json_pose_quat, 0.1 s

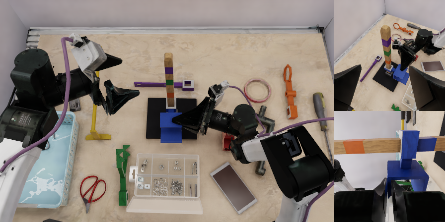R 332 -17 144, 35 94 -1, -4 0 -100, 6. L 343 107 381, 48 -86 -17, -87 -49 -1, 88. Camera -7 1 983, 40 2 -92, 0 -100 -2
{"right": {"position": [0.332, -0.017, 0.144], "rotation": [0.693, -0.699, 0.138, -0.111], "gripper": 0.006}, "left": {"position": [0.343, 0.107, 0.381], "rotation": [0.322, 0.659, -0.389, 0.558], "gripper": 0.088}}

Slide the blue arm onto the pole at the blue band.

{"right": {"position": [0.330, -0.018, 0.126], "rotation": [0.688, -0.701, 0.137, -0.126], "gripper": 0.000}, "left": {"gripper": 0.089}}
